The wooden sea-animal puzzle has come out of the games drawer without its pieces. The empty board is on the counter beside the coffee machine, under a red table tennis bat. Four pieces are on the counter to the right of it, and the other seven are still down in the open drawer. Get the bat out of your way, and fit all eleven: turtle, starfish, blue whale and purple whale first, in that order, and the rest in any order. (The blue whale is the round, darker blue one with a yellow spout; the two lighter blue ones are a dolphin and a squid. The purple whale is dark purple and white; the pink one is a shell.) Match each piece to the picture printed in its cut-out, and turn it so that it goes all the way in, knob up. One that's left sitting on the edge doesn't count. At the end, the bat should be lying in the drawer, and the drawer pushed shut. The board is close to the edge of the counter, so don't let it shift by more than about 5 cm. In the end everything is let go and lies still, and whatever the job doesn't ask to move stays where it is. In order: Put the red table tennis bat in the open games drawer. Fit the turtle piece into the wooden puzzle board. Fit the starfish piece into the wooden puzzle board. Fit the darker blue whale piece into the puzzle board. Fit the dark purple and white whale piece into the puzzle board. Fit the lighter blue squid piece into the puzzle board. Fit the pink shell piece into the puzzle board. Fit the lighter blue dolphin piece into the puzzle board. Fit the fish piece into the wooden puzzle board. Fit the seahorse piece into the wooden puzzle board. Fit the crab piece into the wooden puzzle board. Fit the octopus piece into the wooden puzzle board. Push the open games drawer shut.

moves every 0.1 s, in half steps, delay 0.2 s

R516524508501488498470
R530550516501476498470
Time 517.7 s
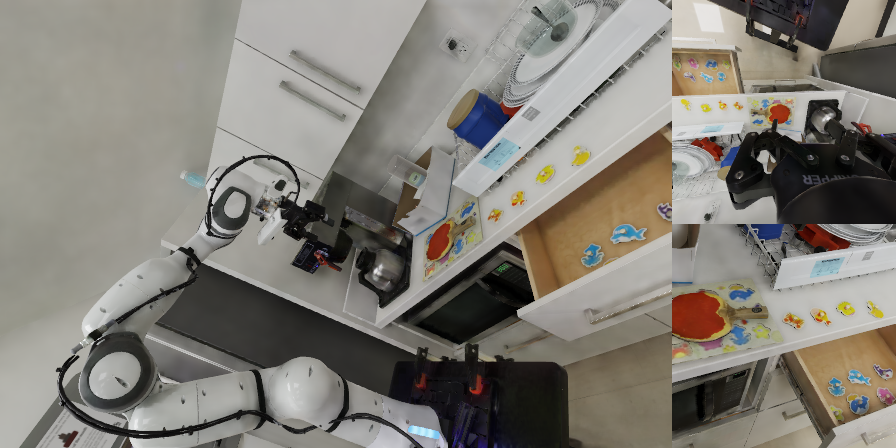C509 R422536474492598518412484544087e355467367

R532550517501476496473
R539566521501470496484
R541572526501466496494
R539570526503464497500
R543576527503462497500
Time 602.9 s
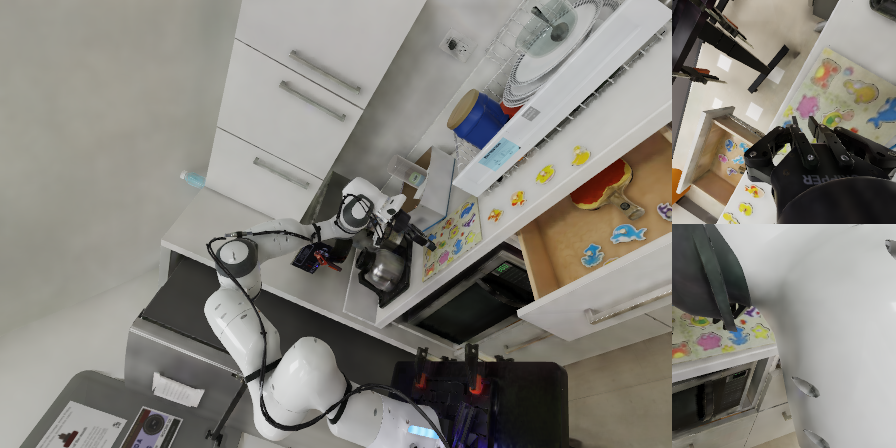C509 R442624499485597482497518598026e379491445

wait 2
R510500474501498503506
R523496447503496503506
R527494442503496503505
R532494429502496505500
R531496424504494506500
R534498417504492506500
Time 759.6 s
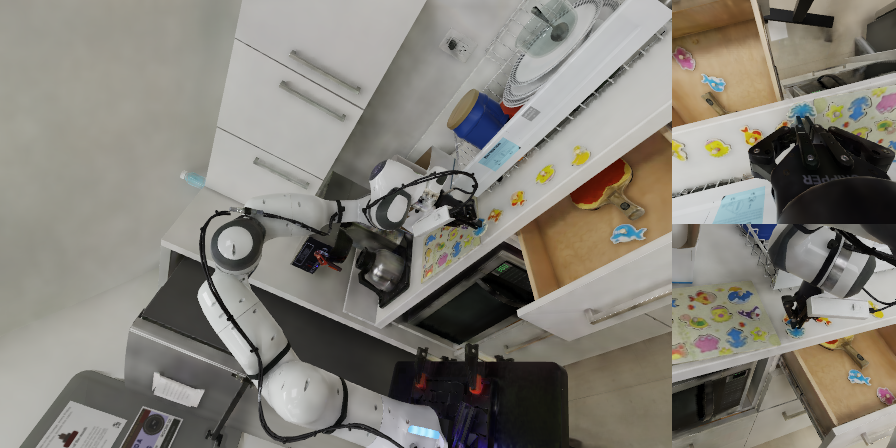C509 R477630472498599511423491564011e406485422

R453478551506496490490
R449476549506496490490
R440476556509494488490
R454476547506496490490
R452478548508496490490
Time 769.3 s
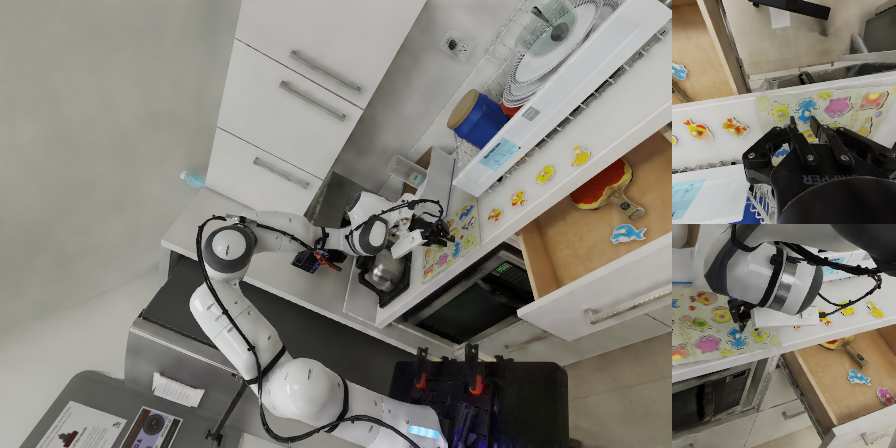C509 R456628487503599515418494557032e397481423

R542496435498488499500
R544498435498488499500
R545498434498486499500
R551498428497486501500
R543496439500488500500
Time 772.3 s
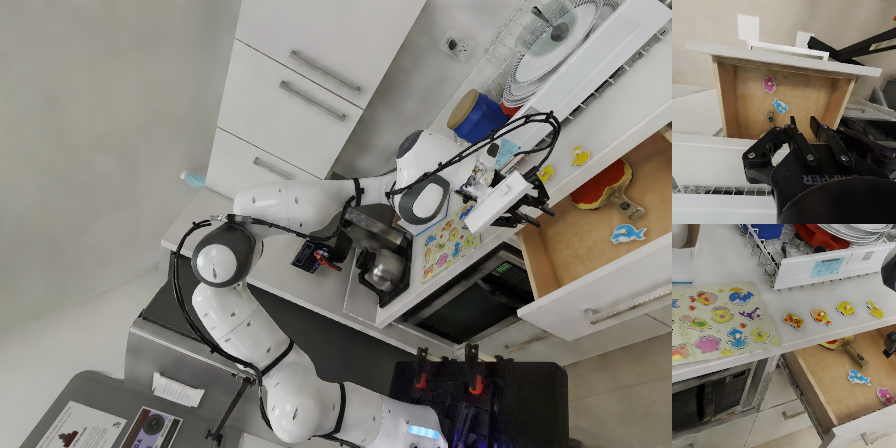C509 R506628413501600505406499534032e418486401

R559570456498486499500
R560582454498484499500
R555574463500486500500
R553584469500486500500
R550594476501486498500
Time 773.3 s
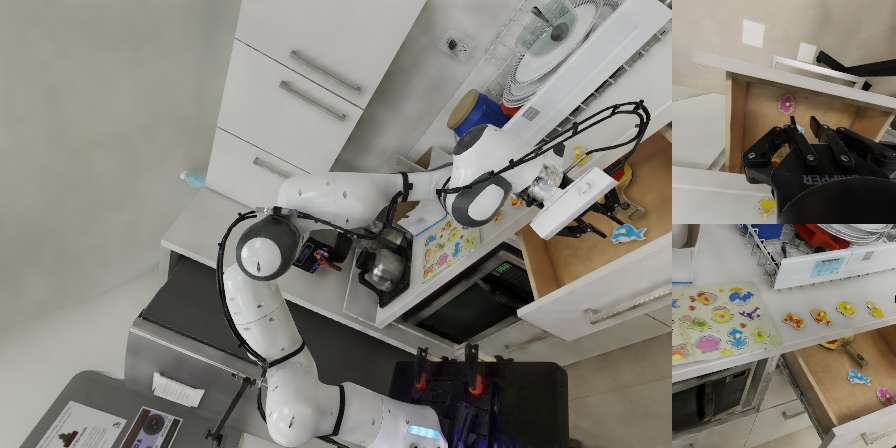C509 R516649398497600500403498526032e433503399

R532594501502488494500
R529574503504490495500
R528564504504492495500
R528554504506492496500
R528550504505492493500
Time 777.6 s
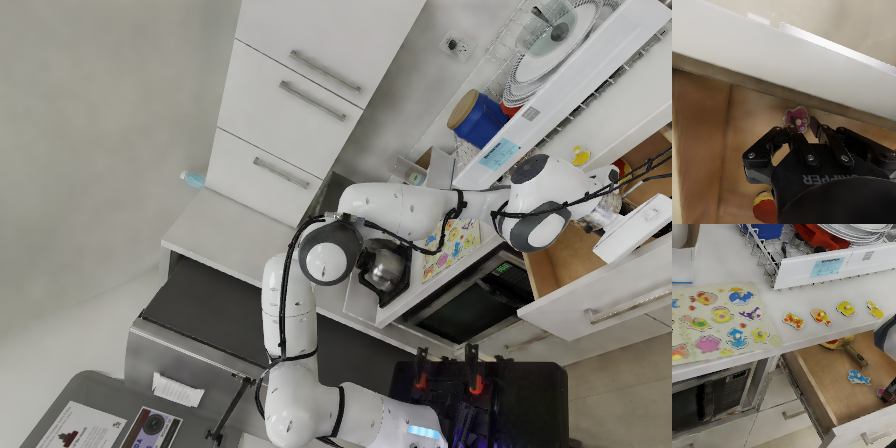C509 R518678397499600500402499518032e443526398

R512512502
R510512502
R506510500
R504506500
hold
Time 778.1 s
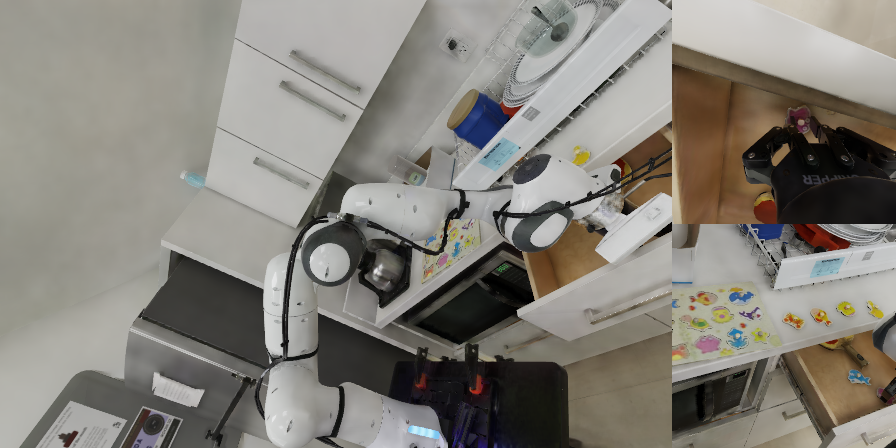C509 R519679398499600500402499518032e443528398

hold
hold
R499500497500502500468
R498498499500502500468
R496500499500502500471
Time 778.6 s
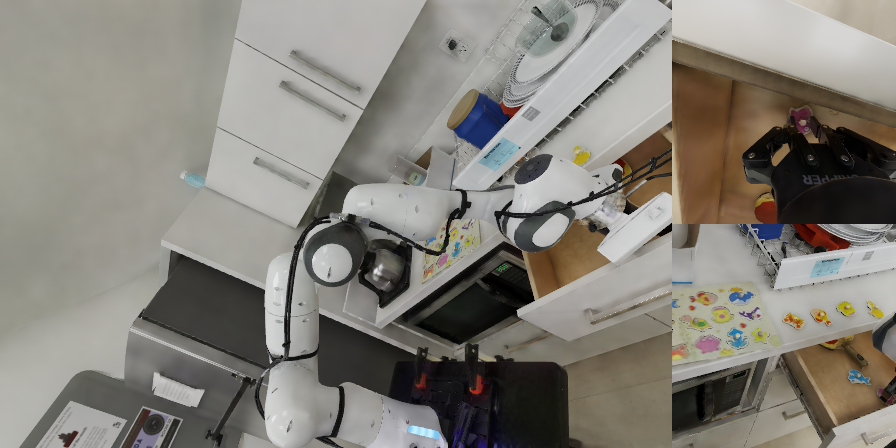C509 R520680398500600500402500518029e443528398

R494500500499500502481
R494500500499500502489
R494500500499500502489
R494500500499500502489
R494500500
R494500500
R494500500
R494500500
R494500500
R494500500
R494500500
R494500500
R494460500499504502490
R494422500499506502490
R496378499497520501490
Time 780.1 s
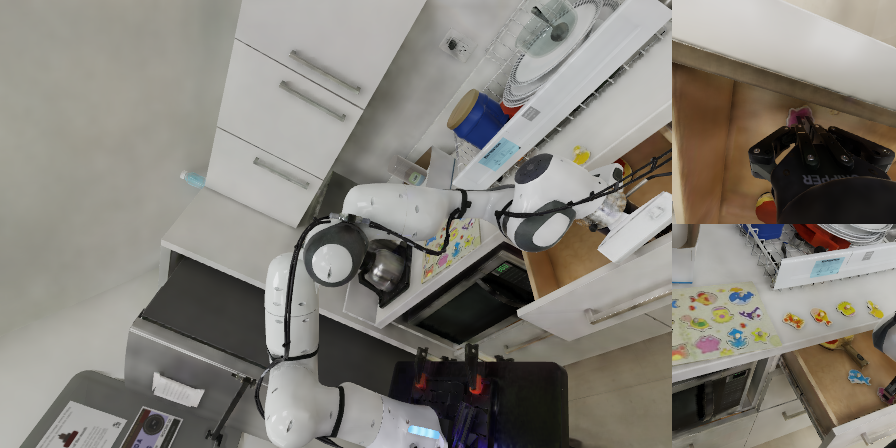C509 R520679398500600500402500518011e443526398

R500342500496530500490
R497316507496538500490
R492354510496528500490
R485354516496530500490
R475358533496536500490
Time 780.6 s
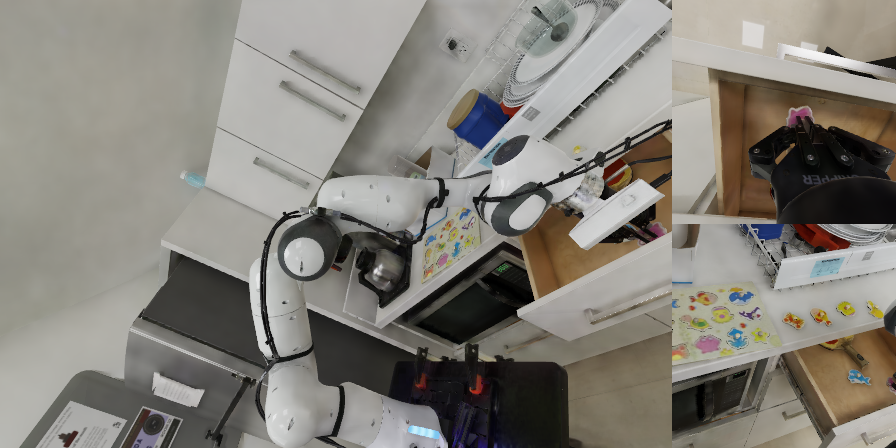C509 R520659398498600499405498533011e438514400

R469350548496544500490
R459354581496548499490
R447362604496550499490
R444394607497544497490
R445424599497538497490
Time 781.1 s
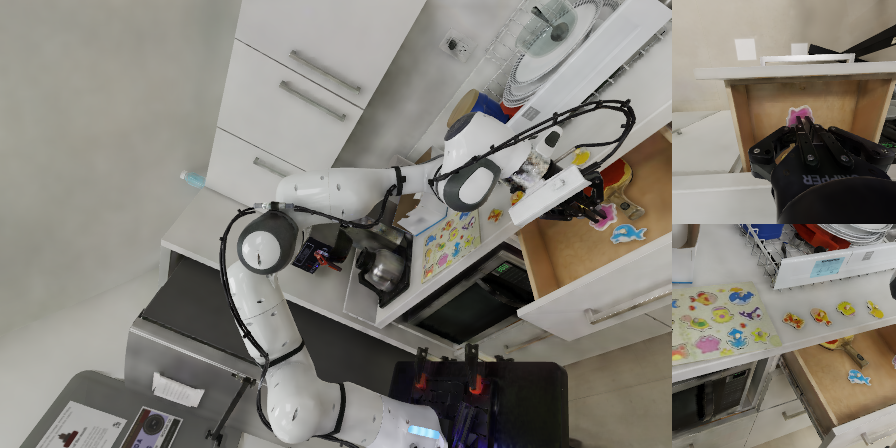C509 R516638408495600496416498555011e428500406

R449446588497532497490
R465460557499524497490
R470468557497524497490
R470470561497528497490
R468472571497530497490
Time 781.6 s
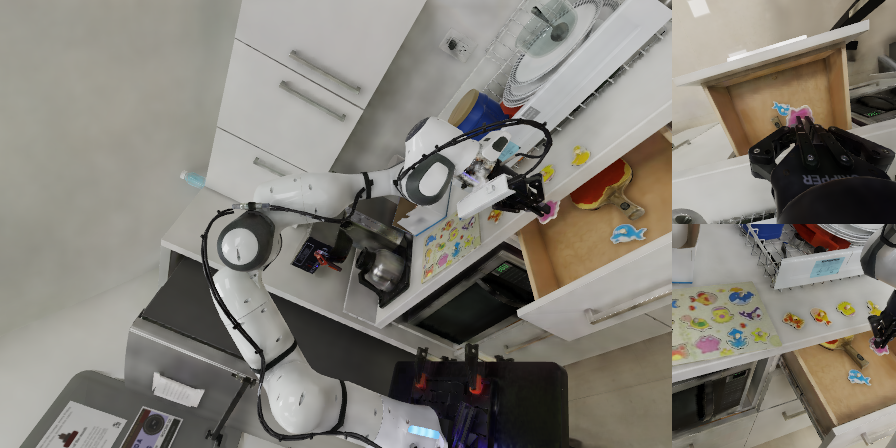C509 R506630425494600495428499569011e419492414

R464474583497530497490
R465474587497532497490
R464474589497534497490
R476474562497526497490
R475474561499524497490
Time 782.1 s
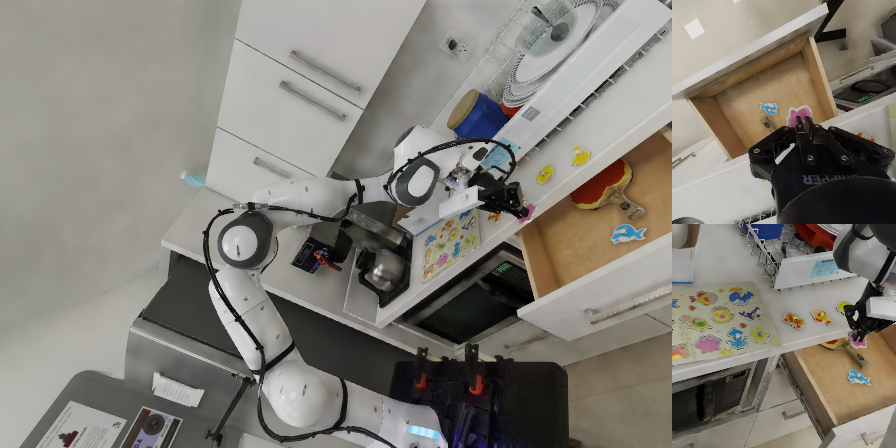C509 R499630440493600493442502581011e415491420

R471476564499524497490
R465476574499526497490
R472476567500522496490
R467476569500524496490
R461476569500526496490
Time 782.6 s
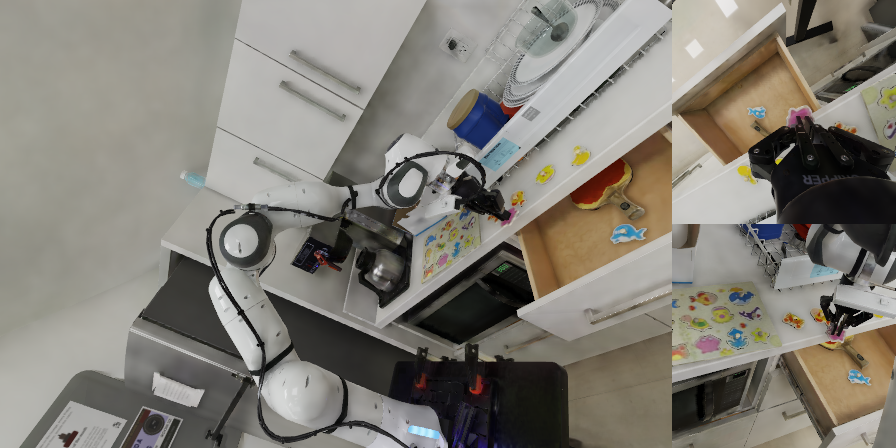C509 R492630453492599492453504588011e411491425

R452478574499530497490
R460478560499524497490
R456476560499524497490
R449476560499526497490
R441478565499530497490
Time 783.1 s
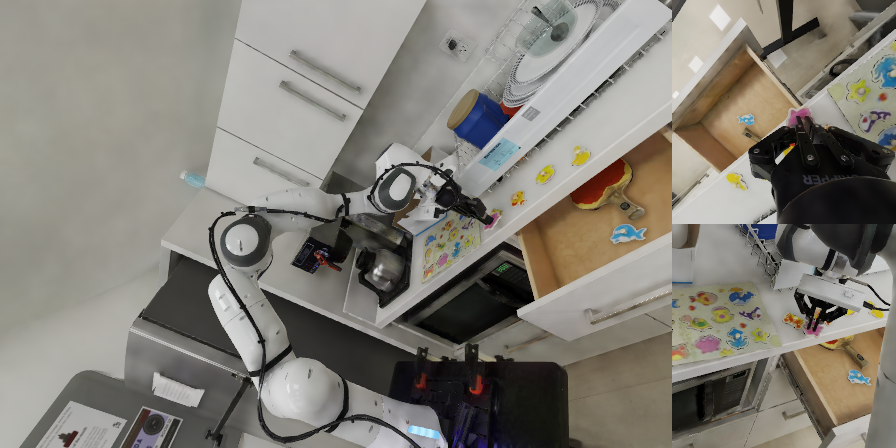C509 R483630464492599490466507594011e406491430

R451476554501524496490
R445476554501524496490
R441476553501526496490
R432474555500528496490
R446474546501522496490
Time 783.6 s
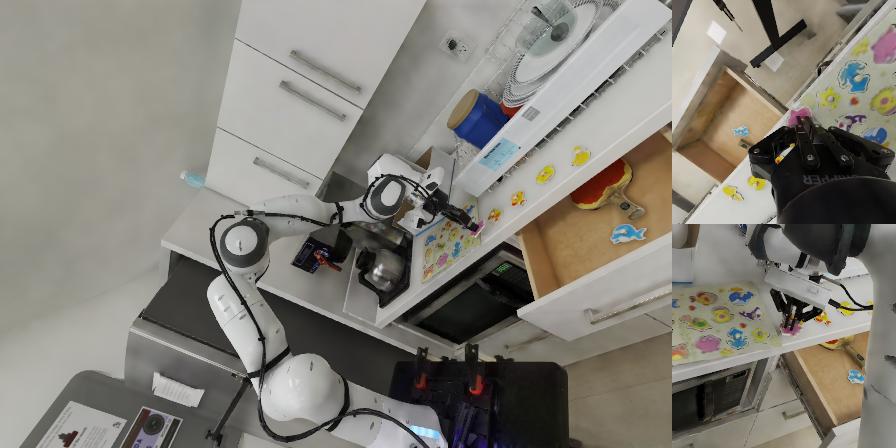C509 R473630474491599489480509597011e400490433

R442474546501524498490
R439476547501528498490
R431476551499532497490
R443476542499526497490
R440476546499524497490
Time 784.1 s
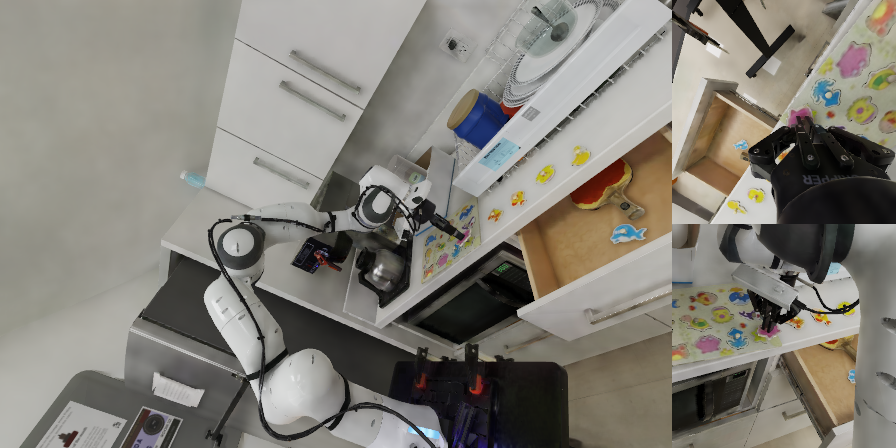C509 R461630483490599488495512599011e395489436

R436476549499526497490
R428476554499530497490
R440476546501524496490
R437478547501526496490
R440480546501526498490
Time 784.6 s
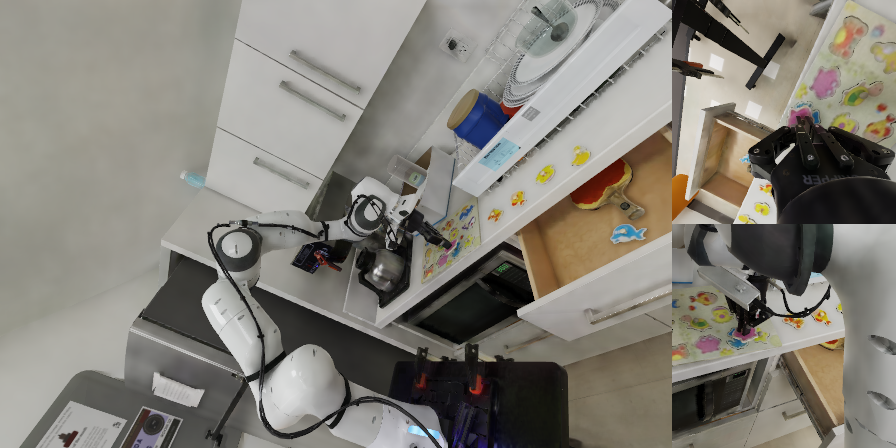C509 R448630491490598486509515598011e389488438

R442480544501526498490
R448480542501522498490
R461480534501518498490
R473490526503514499490
R484498520503512499490
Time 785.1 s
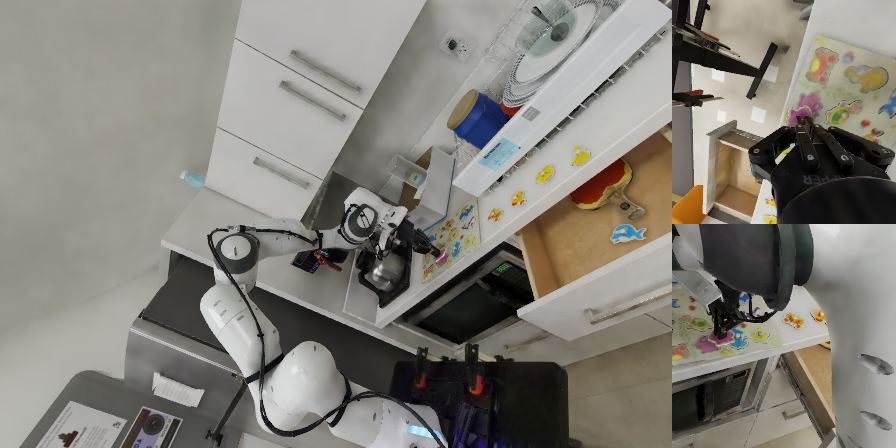C509 R437630498489598485521517596011e384488440

R489504517503510499490
R494508517503510499490
R495512519503508499490
R496512522503508497490
R494512526503508497490
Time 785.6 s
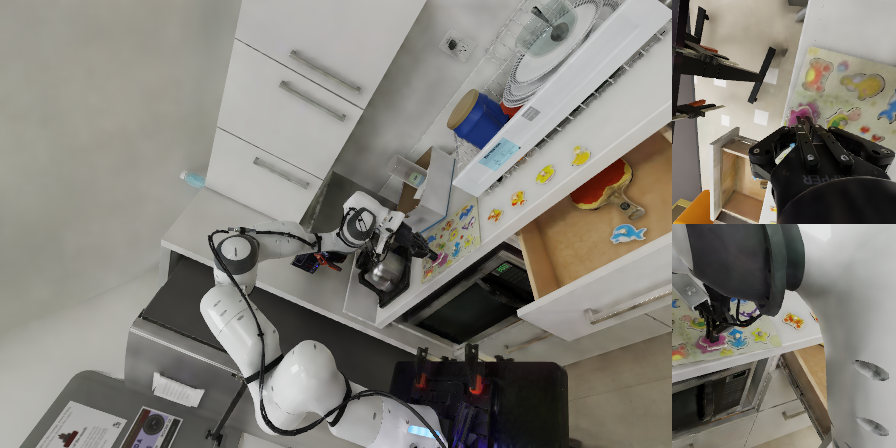C509 R434632498488598485526518595011e383489441

R497512529505506498490
R502508529506506496490
R506502528506504496490
R509498527506504496490
R509496527506502496490
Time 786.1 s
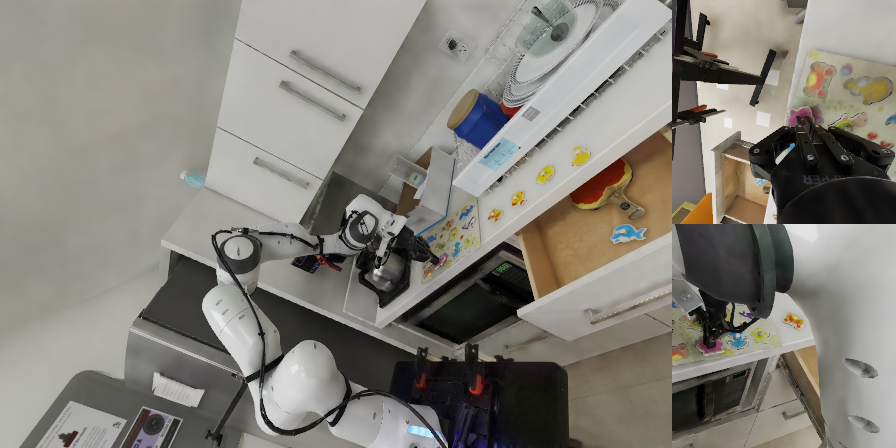C509 R432634498487598484528519594011e382490442

R508494529506502496490
R508494529506502496490
R508496524505502498490
R507498515
R508500507
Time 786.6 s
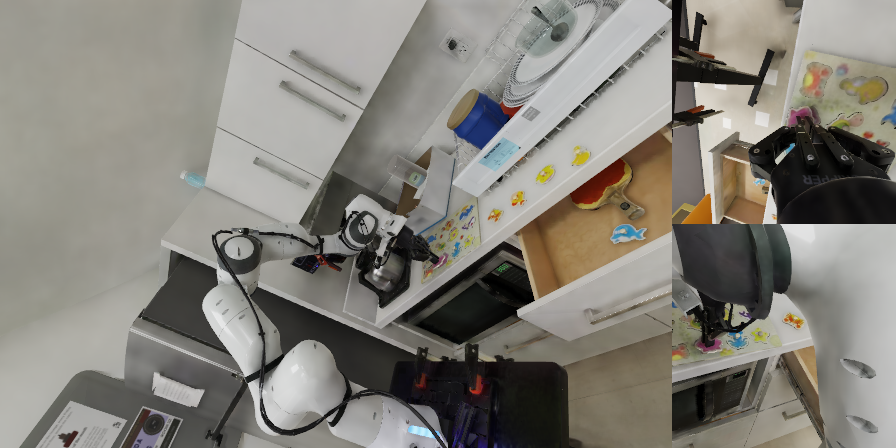C509 R433634501488598486529517594011e382490443

R506502502
R504502500
hold
hold
hold
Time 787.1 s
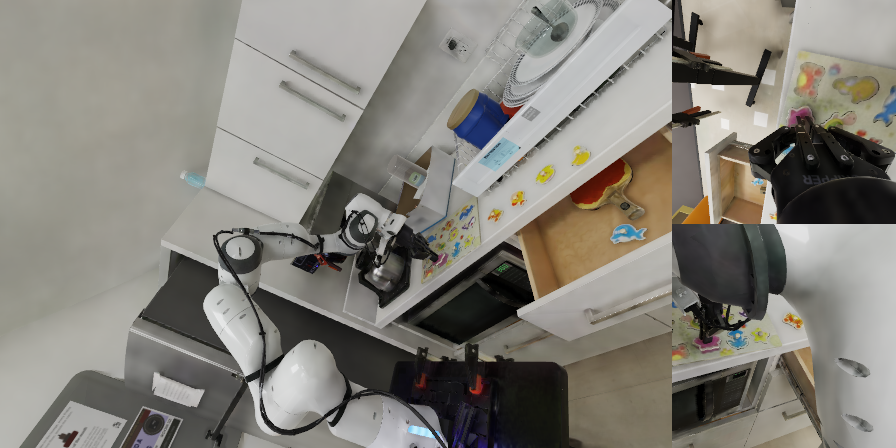C509 R434634502488598487530516594011e382491443

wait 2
R501502498
R503506499
R503510499
R503512499
R503512499
R503512499
R502510501
R502508501
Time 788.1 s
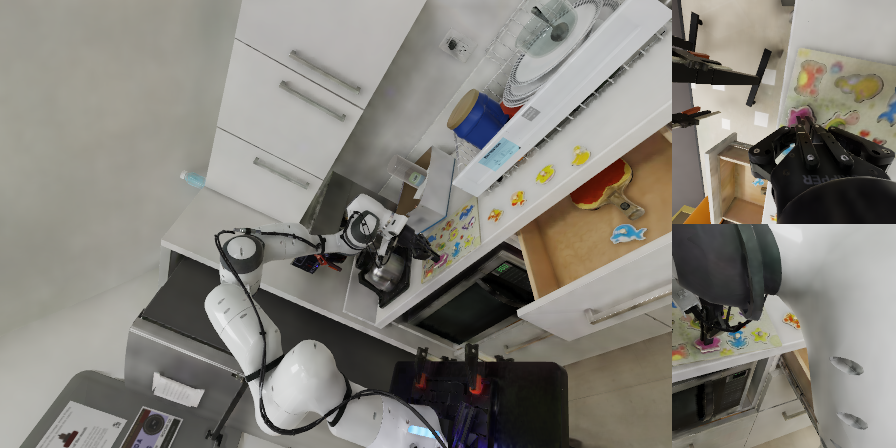C509 R434636501489598486530517594011e382492444

R501504503
hold
hold
hold
hold
R500504500
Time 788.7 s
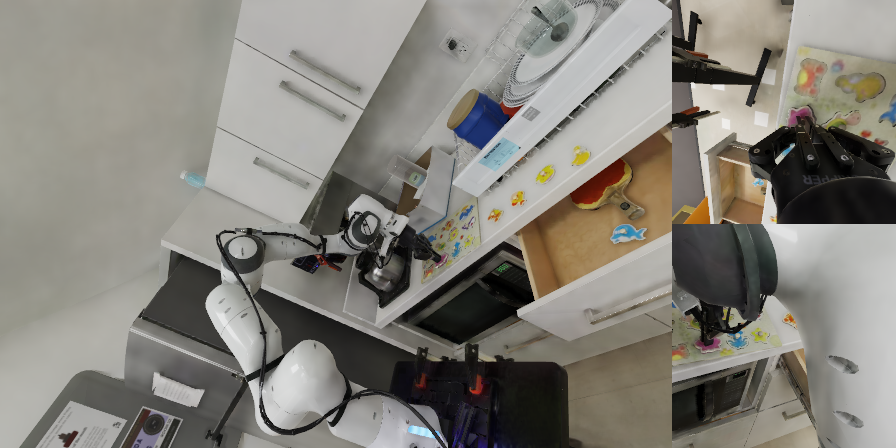C509 R434636502489598486530517594011e382492445

hold
hold
hold
R501500503
R503500503
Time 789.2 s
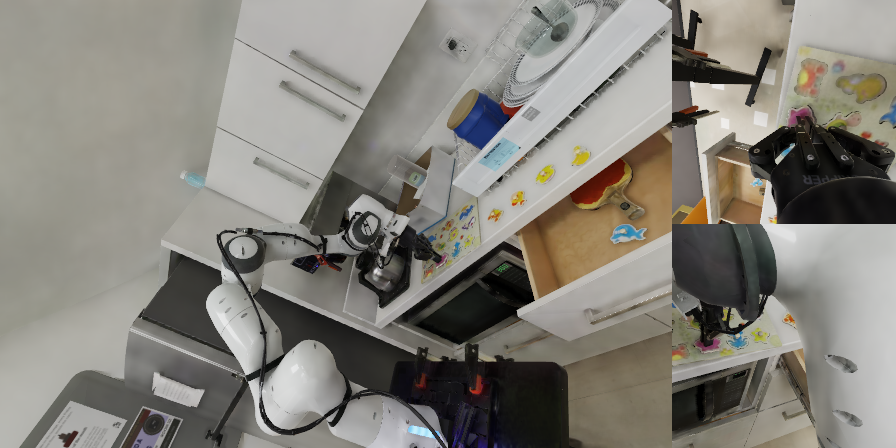C509 R434637502489598486529516594011e383492445

R504500506
R506500507
R504500506
R504500506
R503500503
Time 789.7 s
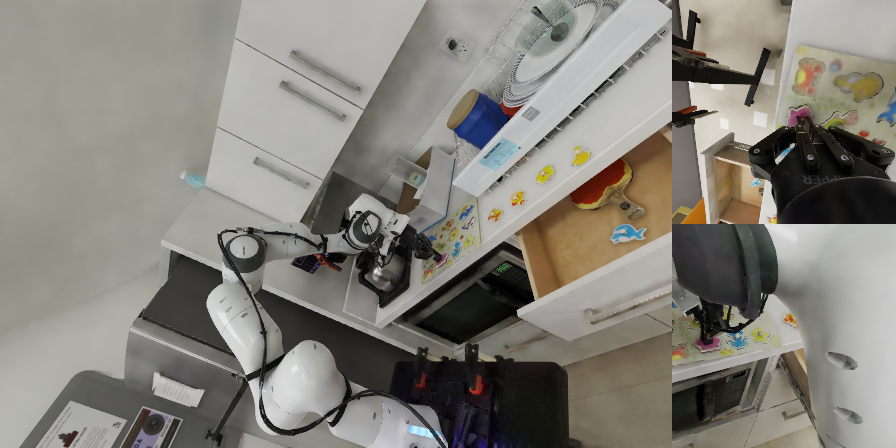C509 R435637503489599487529516594011e383493445

hold
hold
hold
hold
hold
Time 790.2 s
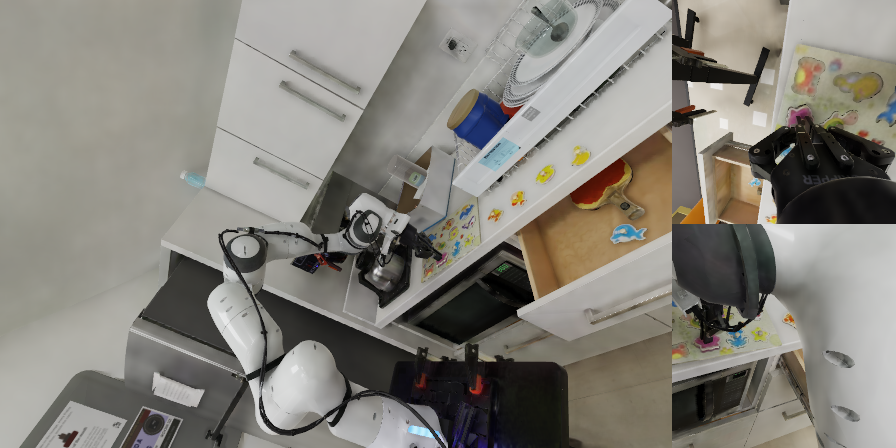C509 R435637503489599487529515594011e383493445

hold
hold
hold
hold
hold
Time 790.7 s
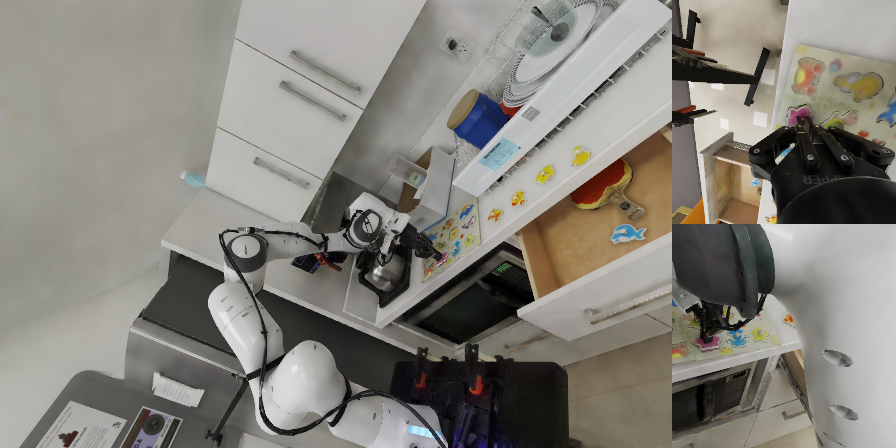C509 R435637503488598487529516594011e384493445

R500500500500500500515
R499500502500500500515
R499490502500500500515
R499480502500500500506
R500466500
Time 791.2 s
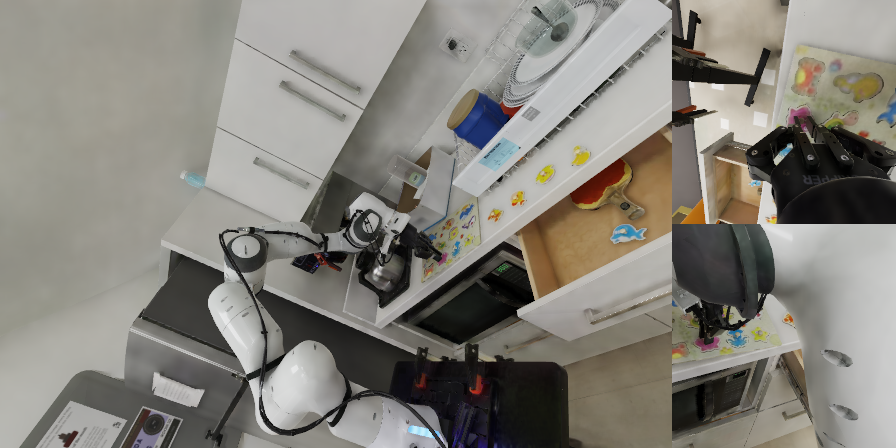C509 R435637503488598487529516594026e384493445

R501452498
R500456496
R498462493
R497474492
R495482490
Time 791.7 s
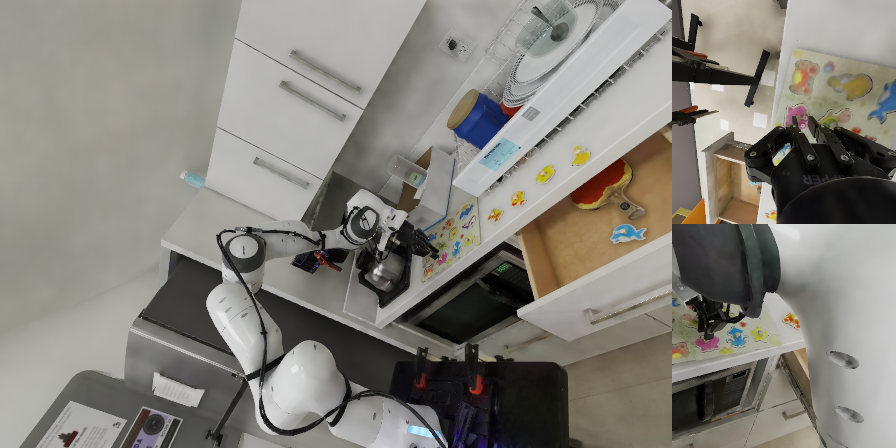C509 R436633505487598488530516594025e384492444

R496488488
R496488488
R496488488
R495490490
R495492490
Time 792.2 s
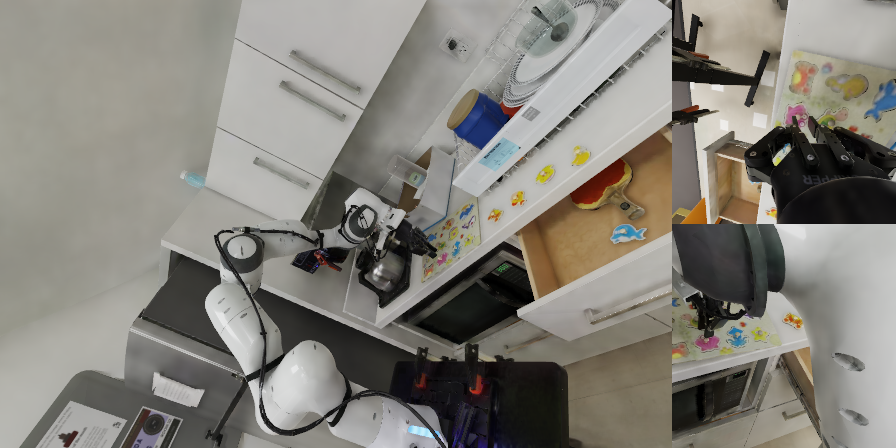C509 R436631505487598487529516594025e383491443

R497496492
R498500495
hold
hold
R503502503
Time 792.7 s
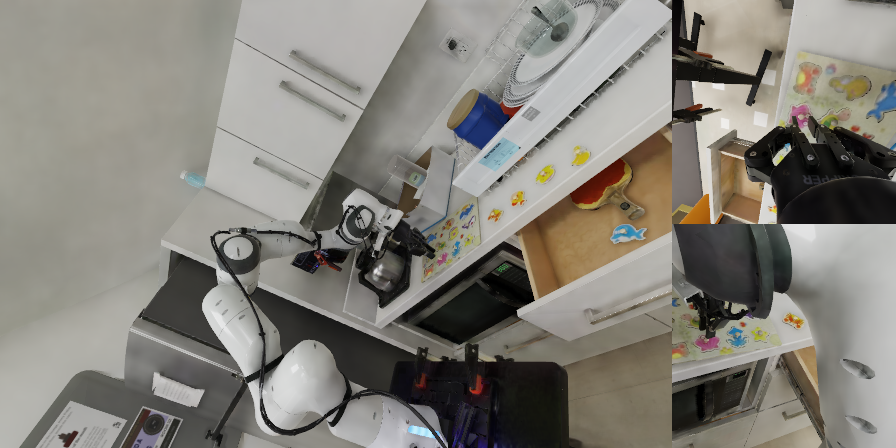C509 R435630503488598486529517594025e382490442

R502502505
R502502505
R502502505
R502502505
R505502504
R503502503
R503502503
R503502503
hold
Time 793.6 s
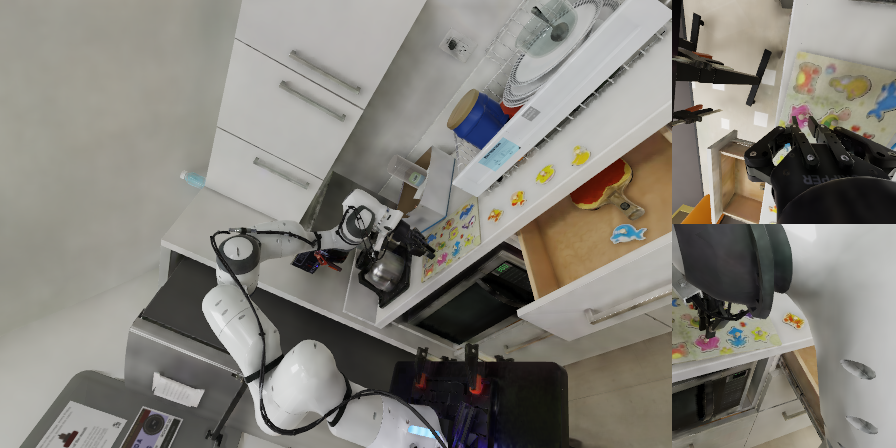C509 R435630503488598487529516594025e382490442

hold
R522490483502492501506
R541478464504486500506
R545476460506484500505
R554478443508478501500
R555482433510474502500
R559488424510472502500
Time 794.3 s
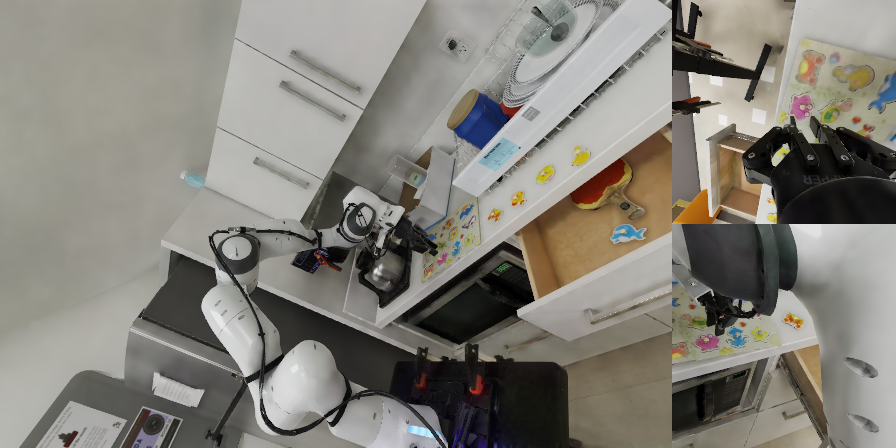C509 R442628500491599487525515596032e384489441

R544492435509476504500
R547492434509474504500
R548492435510472502500
R554492431511470500500
R542492441508476501500
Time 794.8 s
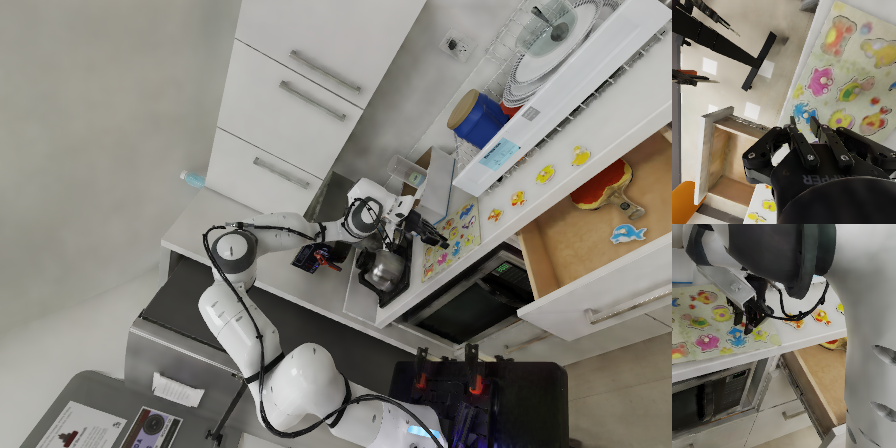C509 R453628489493599491512510599032e389487436

R545492438508474501500
R547492439510472502500
R556492432511468500500
R543492444508474501500
R544492442510474502500
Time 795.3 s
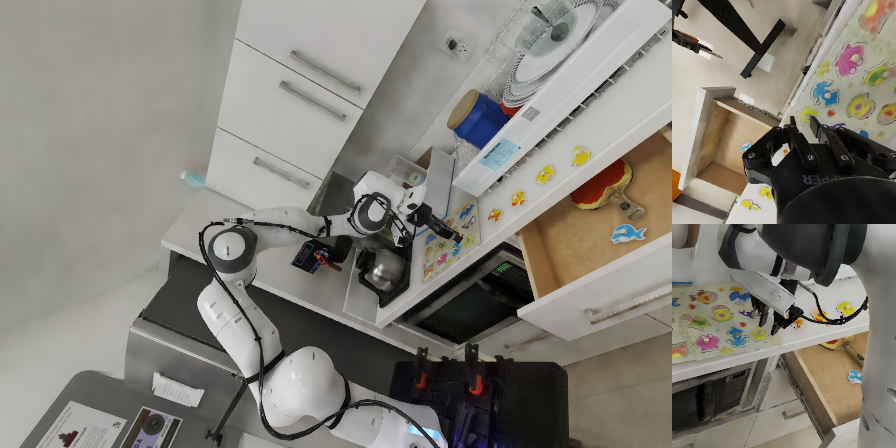C509 R465628478495600493497507600032e393485432

R546492442511472500500
R552494436511470500500
R542494447509476499500
R542494445511474500500
R546494447511472500500
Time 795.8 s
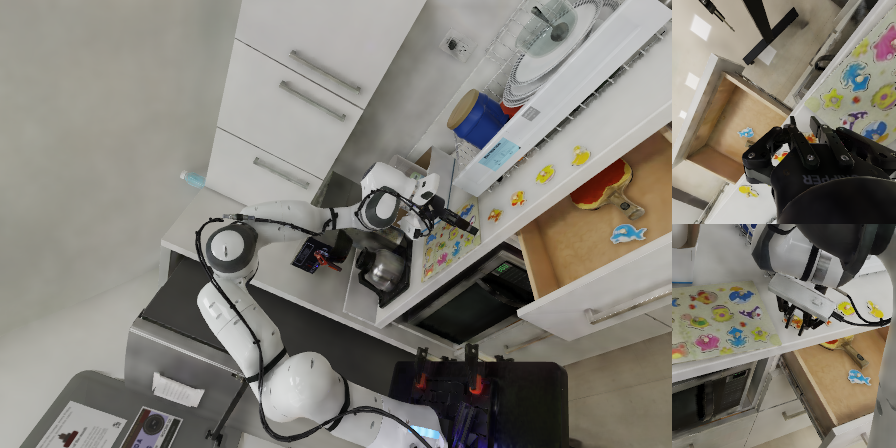C509 R476628466498600496483504599032e399485428

R553494441511470498500
R543494450511476500500
R547494449511474498500
R551494451511472498500
R559494447514468497500
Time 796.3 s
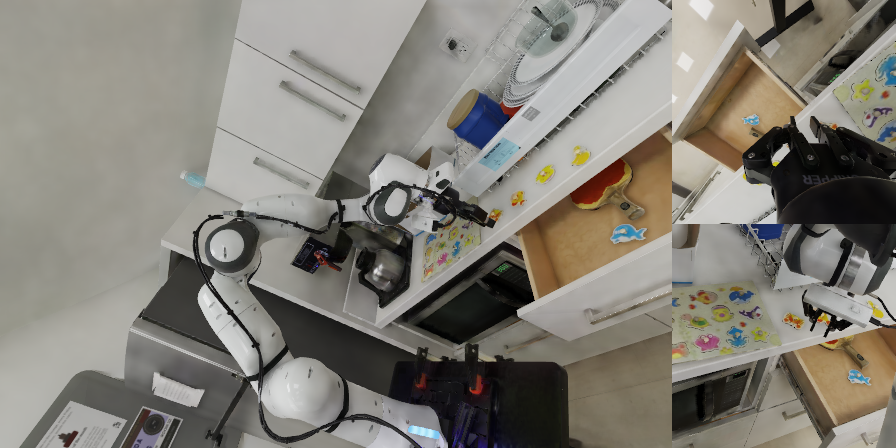C509 R486628455500600498469501595032e404485423

R547494462511476498500
R552498460511478498500
R556502459511478498500
R565506452511476498500
R555508463510480497500
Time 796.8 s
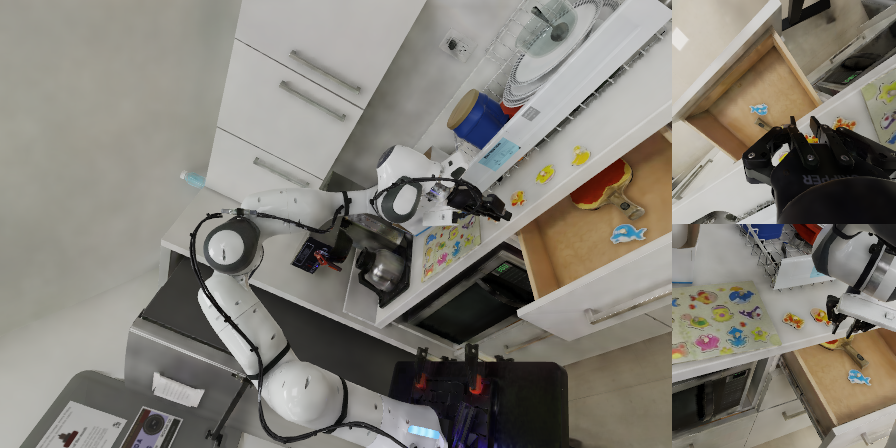C509 R494627445502600502456499590032e409486418

R558520460510480497500
R562532462510476495500
R570542456510472495500
R562540462508478495500
R561552463508476495500
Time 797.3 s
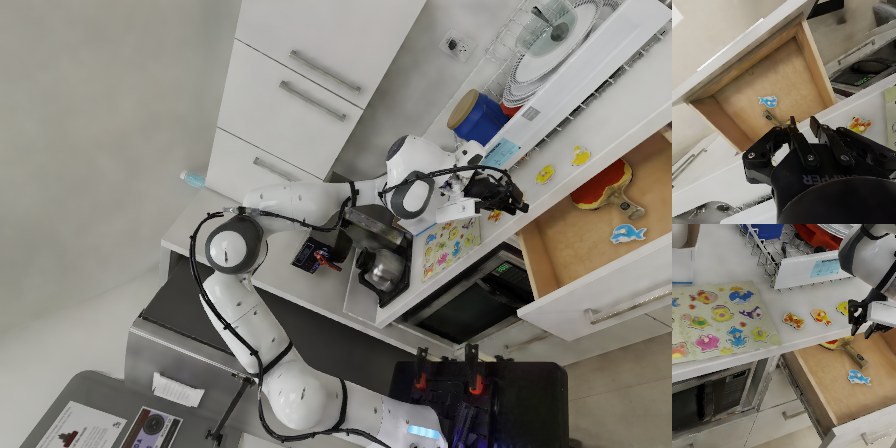C509 R504628435504600506444497583032e415488413

R560564467509474493500
R562574468511472494500
R553566473508478495500
R547576477508478495500
R542584484509476493500
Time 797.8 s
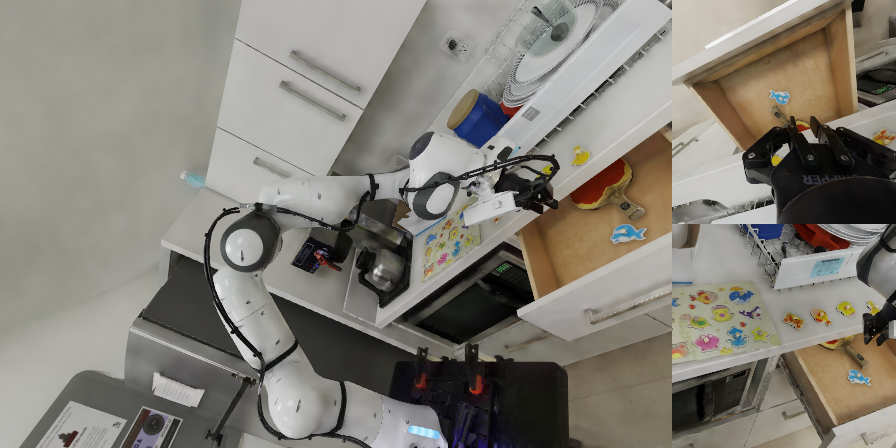C509 R512637427506599509433497574032e423495409

R541594488510472491500
R535582492509478493500
R531586492509480493500
R527586497509480493500
R525584501509480493500
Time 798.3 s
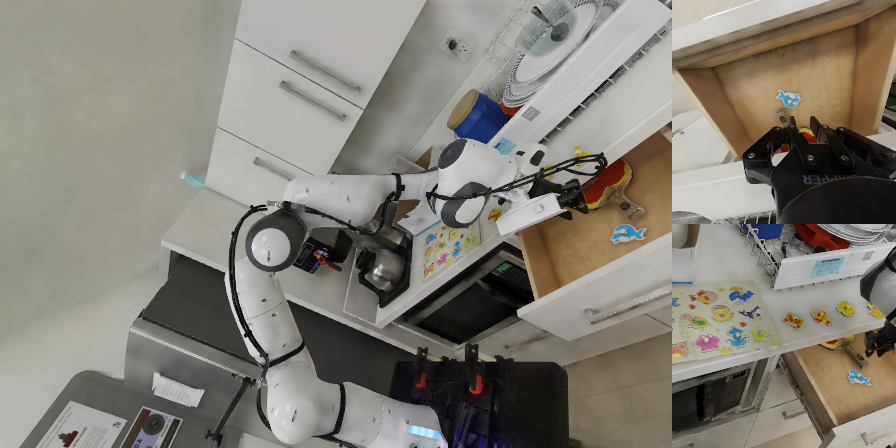C509 R516651423507599512424498564032e432504406

R523578502507482492500
R521556502507488494500
R518546503507492494500
R518540503507492494500
R516536502507494494500
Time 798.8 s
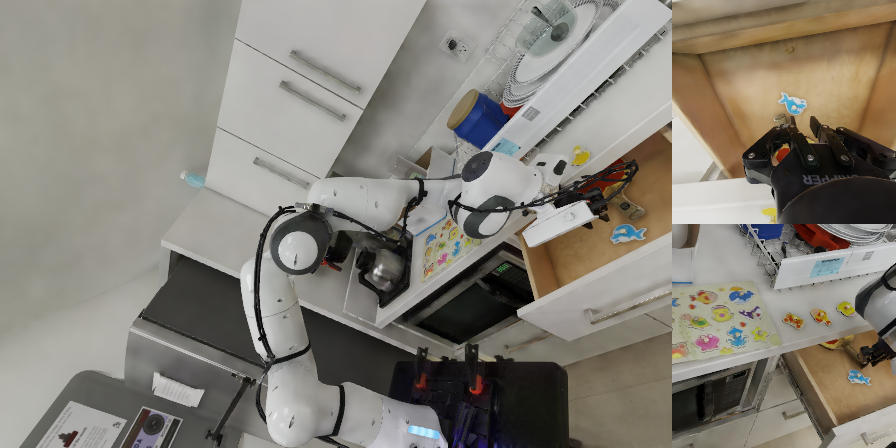C509 R517662423508599514418499557032e437513403

R515536501506494496500
R513534499506494496500
R515532501506494496500
R515530501506496496500
R513530499506496496500
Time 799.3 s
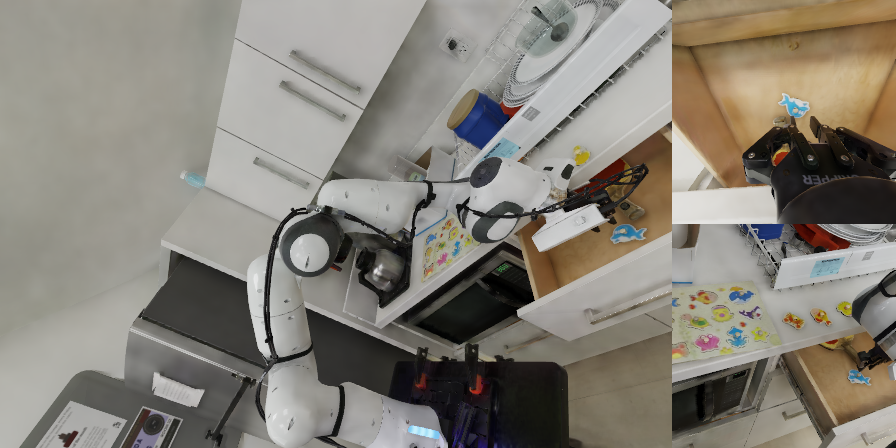C509 R517667423509598515416500554032e439517402

R513524499505496498500
R511520498505496498500
R513514499
R511510500
R511508500
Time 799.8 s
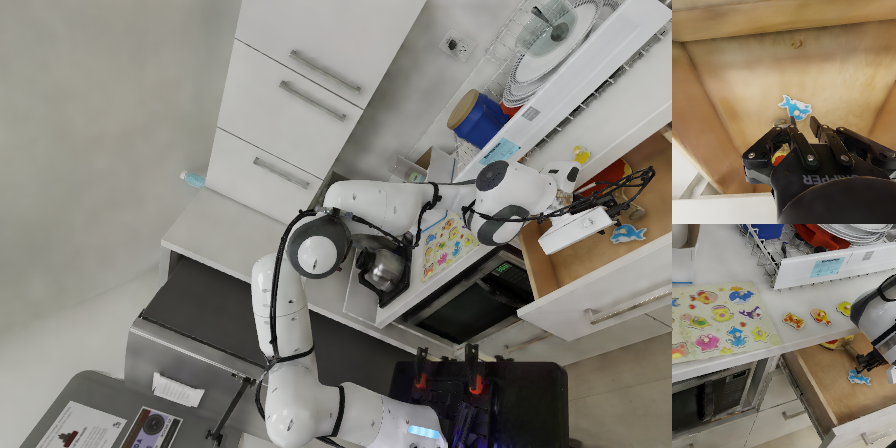C509 R518670423510598516415500553032e440519401

R509508499
R509508499
R507508498
R504506500
hold
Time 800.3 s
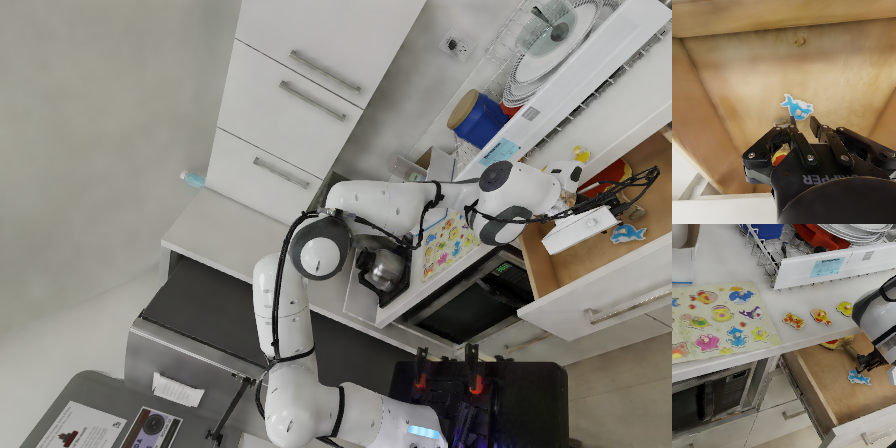C509 R519670423510598518415499552032e441520400

hold
hold
hold
hold
hold
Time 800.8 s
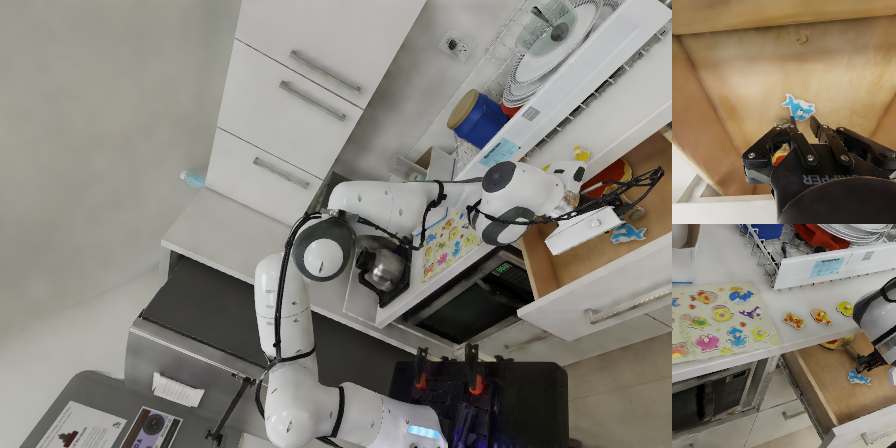C509 R519671423510598518415499552032e441522400

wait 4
R497512501
R497522501
R497524501
R499530502
R503530503
R505528504
R507528505
R507520503
